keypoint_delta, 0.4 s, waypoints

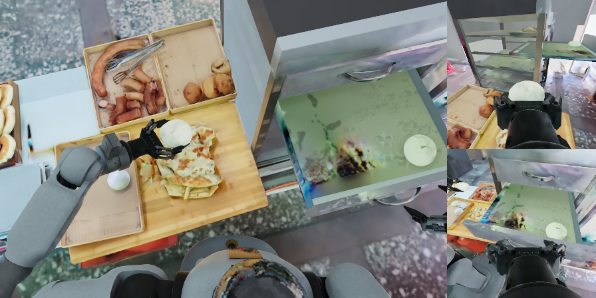R 472 753 128, -31 75 58, 88 0 47, 102. L -126 878 339, 76 44 49, 54 0 -84, 85. Camera 1241, 0 95 31, 100 0 0

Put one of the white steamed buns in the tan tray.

R500500500504500502496500498 L377574467485503550458504517
